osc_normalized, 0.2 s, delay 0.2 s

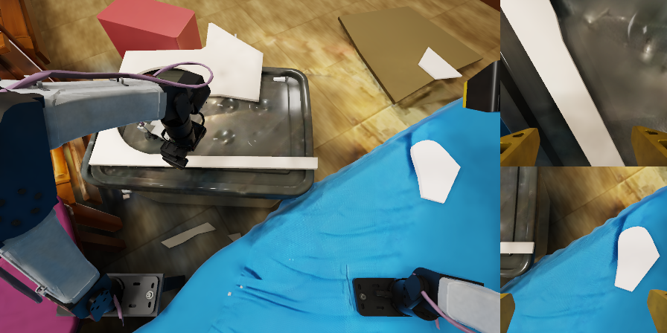R 278 -351 814, 47 2 -88, 2 -100 -2, 94. L 347 187 519, 10 13 -99, 92 -40 4, 65. Camera 56 13 1059, 41 0 -91, 1 -100 0

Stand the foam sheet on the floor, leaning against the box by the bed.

[0.000, 0.000, 0.000, 0.000, 0.000, 0.000, -1.00, 0.000, -0.159, 0.020, 0.044, 0.052, -0.474, -0.39]
